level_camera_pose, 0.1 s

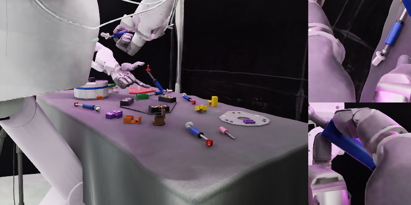R -148 -25 1077, -87 -17 47, 3 -96 -29, 13, tips -45 -87 191, -45 -108 193, -27 -78 95, -8 -80 90, 11 -87 79. L -50 153 1238, 75 -9 -65, 20 97 11, 95, tips -65 40 193, -69 156 194, -30 81 94, -8 84 90, 10 90 79. Camera 267, 0 22 98, 100 0 0
R463494519413483547503404471013t500500500i500500500m500500500r500500500l500500500 L488538559575491435520597511095t500500500i500500500m500500500r500500500l500500500

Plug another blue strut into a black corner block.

R463486519407484532498413451000
